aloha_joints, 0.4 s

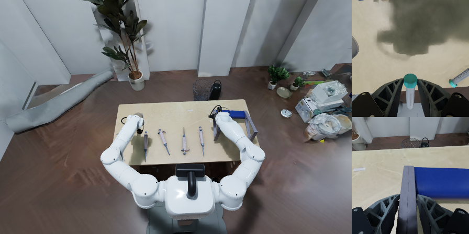R joints -24 -49 15 -68 98 35 -32, 654 -247 132, 66 1 -76, -1 -100 -2, 25. L joints 22 -37 -10 -69 30 14 -79, 492 441 95, 8 37 -93, -99 12 -4, 20. Camera -183 43 1381, 55 2 -83, 2 -100 -1
[0.379, -0.646, -0.171, -1.210, 0.516, 0.236, -1.384, 0.26, -0.417, -0.862, 0.262, -1.180, 1.710, 0.604, -0.560, 0.32]

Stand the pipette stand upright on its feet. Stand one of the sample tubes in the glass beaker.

[0.305, -0.633, -0.183, -1.164, 0.363, 0.323, -1.343, 0.00, -0.411, -0.870, 0.267, -1.205, 1.609, 0.449, -0.513, 0.00]
